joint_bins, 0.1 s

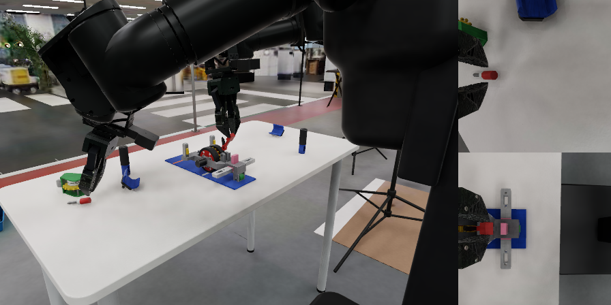R joints -86 -19 96 -84 2 -26 83, 379 10 147, -18 0 -98, -3 100 0, 17. L joints -49 52 -59 -82 -52 -15 -71, 529 383 41, 26 25 -93, -69 72 0, 23. Camera -232 644 403, 65 -68 -34, -72 -70 0

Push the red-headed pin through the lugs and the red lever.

128 128 128 128 128 128 128 0 128 127 128 130 127 127 130 67
